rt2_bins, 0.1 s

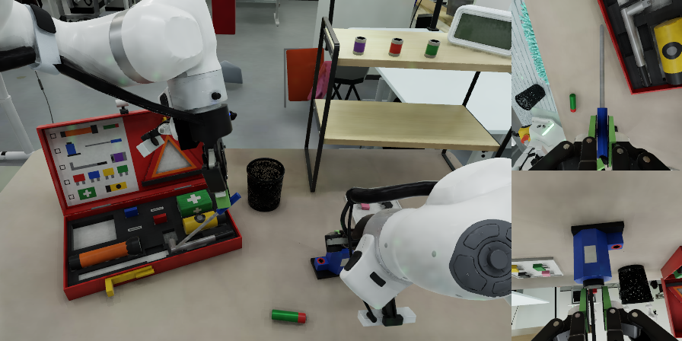R 353 -161 95, 70 12 -71, -16 99 0, 21. L 387 57 153, -33 -20 -92, 94 -3 -33, 12. Camera -83 26 582, 79 -4 -61, -2 -100 3

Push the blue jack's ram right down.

0 128 128 128 128 129 128 65 127 136 123 141 127 131 255
